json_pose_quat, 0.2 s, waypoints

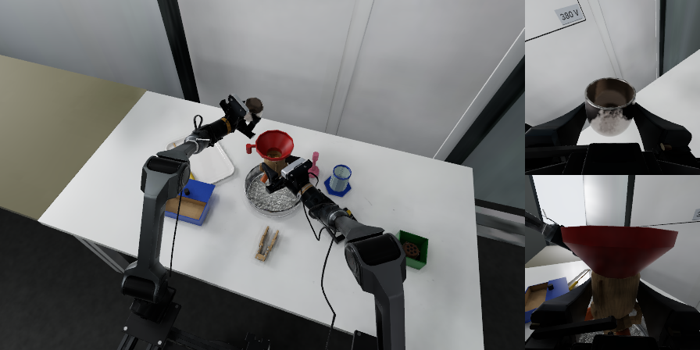R 451 107 183, 56 83 1, 83 -56 0, 64. L 654 263 155, 91 -34 -26, -41 -83 -37, 73. Camera -109 -50 928, 55 19 -82, 33 -95 -1
{"right": {"position": [0.451, 0.107, 0.183], "rotation": [0.333, -0.621, -0.329, -0.629], "gripper": 0.064}, "left": {"position": [0.654, 0.263, 0.155], "rotation": [0.012, -0.737, 0.289, -0.610], "gripper": 0.073}}

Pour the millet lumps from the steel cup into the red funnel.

{"right": {"position": [0.450, 0.107, 0.185], "rotation": [0.335, -0.622, -0.327, -0.628], "gripper": 0.052}, "left": {"position": [0.650, 0.257, 0.140], "rotation": [-0.067, -0.733, 0.278, -0.617], "gripper": 0.063}}
